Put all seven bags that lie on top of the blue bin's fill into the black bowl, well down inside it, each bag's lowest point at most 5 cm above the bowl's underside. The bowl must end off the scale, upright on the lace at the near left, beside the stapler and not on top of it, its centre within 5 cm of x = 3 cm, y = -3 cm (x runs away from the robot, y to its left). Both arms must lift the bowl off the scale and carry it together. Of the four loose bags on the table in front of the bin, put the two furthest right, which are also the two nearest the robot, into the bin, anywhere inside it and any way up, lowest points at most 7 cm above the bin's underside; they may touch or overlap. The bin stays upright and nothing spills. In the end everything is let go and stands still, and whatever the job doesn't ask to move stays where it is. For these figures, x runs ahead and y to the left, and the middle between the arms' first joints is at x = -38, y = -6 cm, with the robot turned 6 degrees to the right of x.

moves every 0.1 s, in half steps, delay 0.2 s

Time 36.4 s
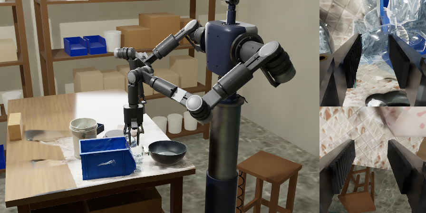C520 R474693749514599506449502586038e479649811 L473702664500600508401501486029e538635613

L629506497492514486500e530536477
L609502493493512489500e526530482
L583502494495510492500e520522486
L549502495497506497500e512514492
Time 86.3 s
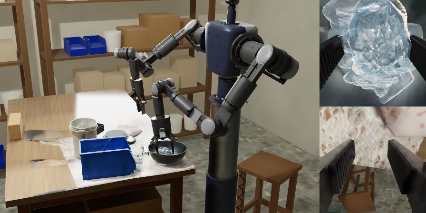C520 R474693749514599506449502586038e479649811 L507721673513599499401513498068e555663626

hold
hold
hold
hold
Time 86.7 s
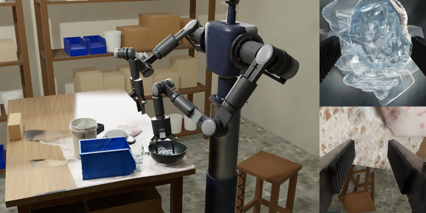C520 R474693749514599506449502586038e479649811 L507721672513599499401513498073e556663626

L500488500
L500476500
L500472500
L497470501
L497474501
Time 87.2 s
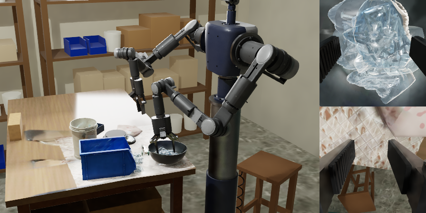C520 R474693749514599506449502586038e479649811 L508719672514599499401514498073e555663627

L497474501502500501495
L499472502500500500495
L497470501500500500495
L497470501500500500490
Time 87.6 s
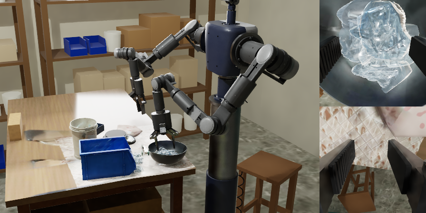C520 R474693749514599506449502586038e479649811 L508713672514599499401514498069e553661627

L498474499500500500490
L497486501502500501490
L499496502501500503490
L500500500500500500490
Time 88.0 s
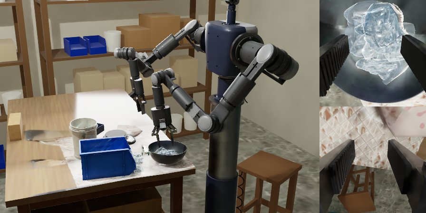C520 R474693749514599506449502586038e479649811 L508708672514599499401514498057e552660628

L500500500500500500490
L500500500500500500495
hold
hold
